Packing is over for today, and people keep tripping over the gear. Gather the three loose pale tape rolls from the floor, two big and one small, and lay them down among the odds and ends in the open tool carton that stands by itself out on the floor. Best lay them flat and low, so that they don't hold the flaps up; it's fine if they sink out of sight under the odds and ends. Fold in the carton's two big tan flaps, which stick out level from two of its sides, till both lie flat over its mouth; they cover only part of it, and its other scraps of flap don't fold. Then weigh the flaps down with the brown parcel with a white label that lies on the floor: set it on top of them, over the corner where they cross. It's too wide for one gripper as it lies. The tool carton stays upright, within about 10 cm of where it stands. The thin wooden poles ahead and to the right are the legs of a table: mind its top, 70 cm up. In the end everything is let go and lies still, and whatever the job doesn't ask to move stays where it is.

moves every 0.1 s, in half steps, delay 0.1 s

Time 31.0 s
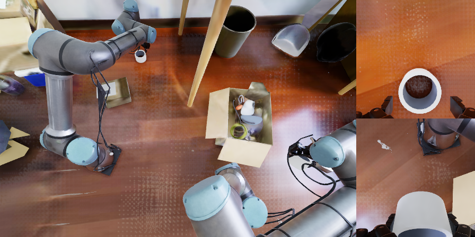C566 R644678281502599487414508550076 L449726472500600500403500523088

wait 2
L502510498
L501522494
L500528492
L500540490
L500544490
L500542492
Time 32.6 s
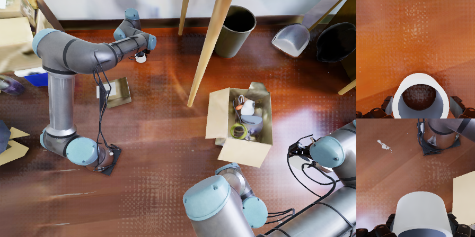C566 R644678281502599487414508550076 L448737471500600500403500523088

L503504495
L503504495498500500460
L503504495498500500460
L501504496498500500460
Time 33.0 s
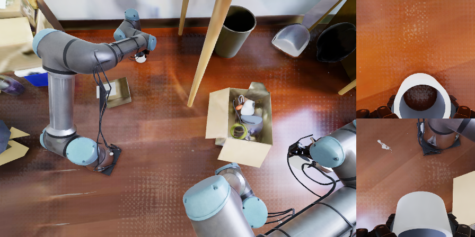C566 R644678281502599487414508550076 L448737471500600501403500523077

L501504496498500500460
L503504495
L503504495
L503504495
L501504496
L504470491
L507436486500502500490
L526408456504504497490
L547382431509508494490
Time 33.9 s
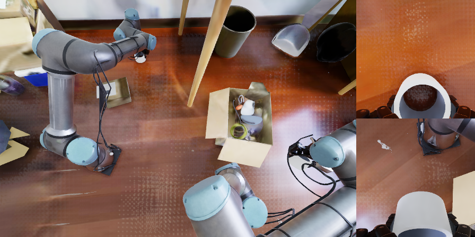C566 R644678281502599487414508550076 L448734469500600500403500523077

L564378402513512491490
L576382381515514491490
L562410404513512493490
L565414397513512493490
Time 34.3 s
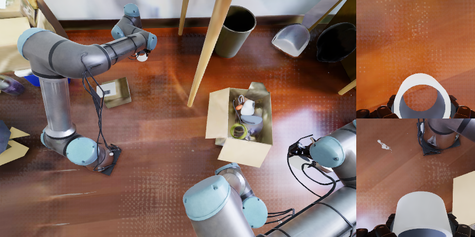C566 R644678281502599487414508550076 L456720458503600505404501528077

L566412393513512493490
L574404381515512491490
L578398370515514491490
L563420398513512491490
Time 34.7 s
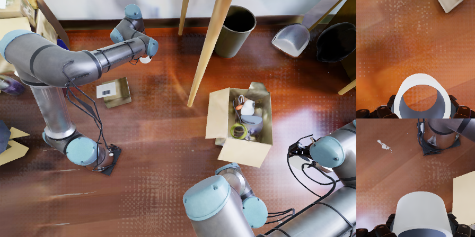C566 R644678281502599487414508550076 L464710445506599510405503532077

L564418393513512491490
L566414391513512491490
L572406380515514491490
L578398370516514491490
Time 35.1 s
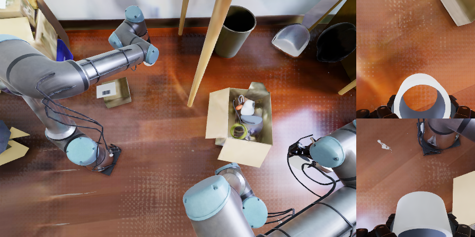C566 R644678281502599487414508550076 L471700433510598514407504537077

L561420398513512493490
L563418396513512493490
L566416391513512493490
L572406380515514491490
